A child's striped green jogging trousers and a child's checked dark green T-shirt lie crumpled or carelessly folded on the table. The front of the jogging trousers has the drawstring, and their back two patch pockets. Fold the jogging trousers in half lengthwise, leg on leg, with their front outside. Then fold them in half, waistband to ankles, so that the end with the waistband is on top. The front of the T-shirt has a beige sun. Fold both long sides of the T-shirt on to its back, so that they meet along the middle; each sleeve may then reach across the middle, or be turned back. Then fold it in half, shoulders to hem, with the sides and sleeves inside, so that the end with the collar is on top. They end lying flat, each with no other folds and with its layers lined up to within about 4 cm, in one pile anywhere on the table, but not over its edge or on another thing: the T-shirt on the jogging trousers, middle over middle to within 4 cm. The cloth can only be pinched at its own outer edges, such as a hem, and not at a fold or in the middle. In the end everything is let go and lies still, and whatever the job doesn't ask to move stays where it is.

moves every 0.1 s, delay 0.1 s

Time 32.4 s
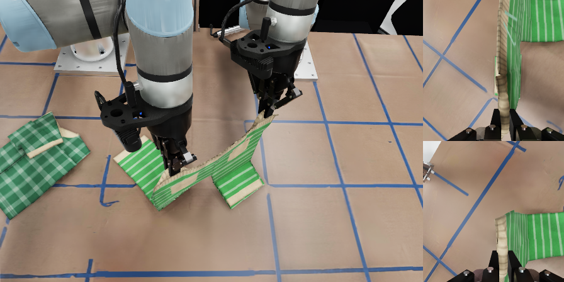C560 R488627303501596474443522579012 L537624336501596474441522578011

R489482493495506498490 L497483482495506498490
R489483492495506498490 L497483482495506498490
R489483492495506498490 L497483482495506498490
R489483492495506498490 L496483482495506498490
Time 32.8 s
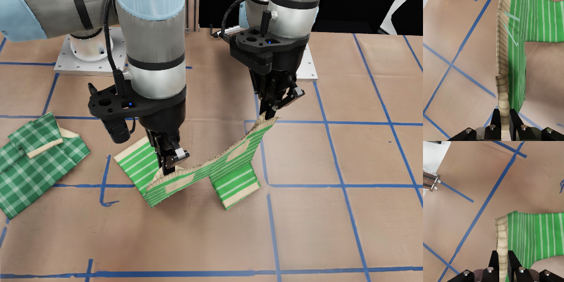C560 R486622301501595469448527581012 L537620332501595469446526580011

R488482492495506498490 L496483482495506498490
R488482493495506498490 L496483482495506497490
R488483493495506499490 L496483482495506497490
R489483493495506498490 L496483482495506497490
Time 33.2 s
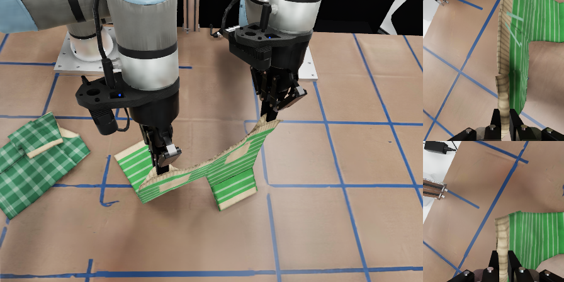C560 R484617299502594465453532582012 L536615327501594465451531581011

R489483492496506498490 L496483482495506497490
R489483492496506498490 L496483482495505498490
R489483492496506498490 L496484482496505498490
R489482491495505498490 L495484481496505498490
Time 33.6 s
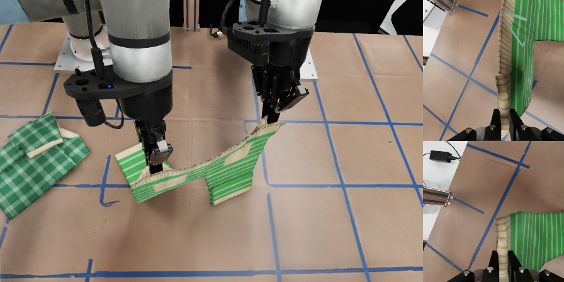C560 R481613298501592462457535583012 L535611323501592461455535582011

R489481492495505498490 L495484481496506497490
R489482492495505498490 L495484481495506497490
R489482492495505498490 L495484482495506497490
R489482492495505498490 L495484482495505497490
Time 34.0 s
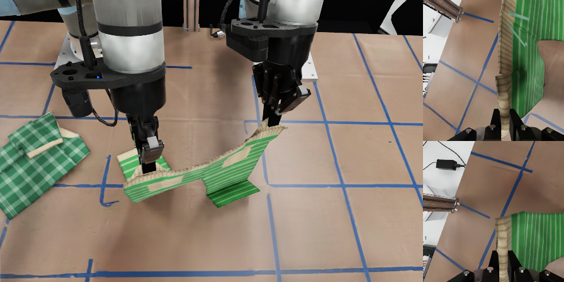C560 R480610296501591458461539583012 L534608319501591458459538583011

R489482491495505497490 L495484482496505497490
R490482491495506497490 L495484481496505497490
R490482491495506497490 L495484481496505497490
R490482491495506497490 L495484481495505497490
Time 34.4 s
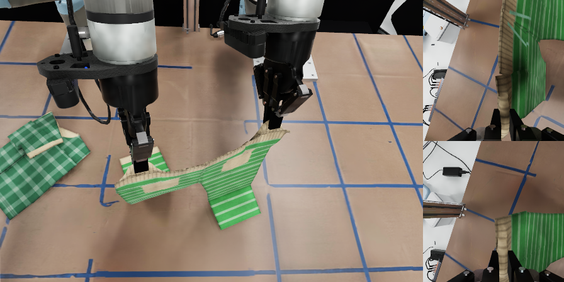C560 R477605294502589454466543583012 L533603314501589454464543583011

R490483491496505497490 L495484481495505497490
R489483491496505498490 L495484481495505497490
R489483491496505498490 L494484481496505497490
R490483491496505497490 L494485481496505497490
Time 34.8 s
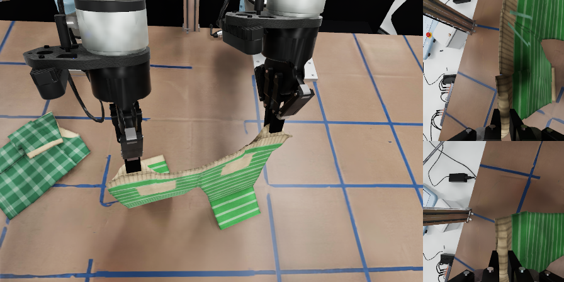C560 R475601292502587451470547583012 L532599310501587451469547583011

R490482491495505497490 L494485481496505497490
R490482491495505497490 L494485481496505497490
R490482492495505497490 L494485481496505497490
R490483492495505497490 L494485481496505497490
